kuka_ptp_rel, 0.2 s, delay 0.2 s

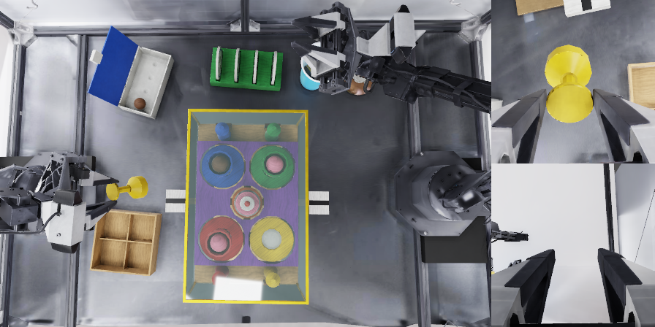R joints -51 12 37 -38 -92 31, 260 -91 330, 5 84 54, 100 -4 -4, 32. L joints -17 -50 47 18 63 -7, 0 247 237, 13 -54 -83, -96 14 -24, 35. Camera -2 -7 865, 9 1 -100, 0 -100 -1

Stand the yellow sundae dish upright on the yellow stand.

R: PTP_REL {A1 0.23, A2 -0.12, A3 -0.14, A4 0.14, A5 0.30, A6 -0.06}
R: GRIP(31.7)
L: PTP_REL {A1 12.02, A2 3.09, A3 1.21, A4 2.04, A5 -17.14, A6 -4.66}
L: GRIP(23.9)
